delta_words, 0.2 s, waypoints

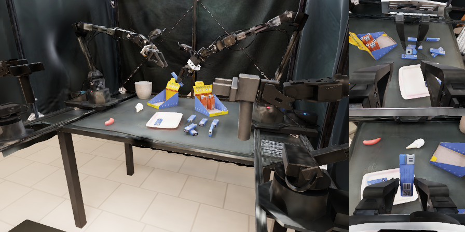R 26 151 1023, -71 66 24, 33 2 94, 25. L -53 83 1064, 75 60 -28, -31 -5 -95, 45. Camera 350, 0 32 95, 100 0 0

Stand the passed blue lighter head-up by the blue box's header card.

R left 7 up 20 away 10 tipaway 2 tipleft 4 close 24 L right 6 up 8 near 1 tipnear 1 tipright 1 open 1
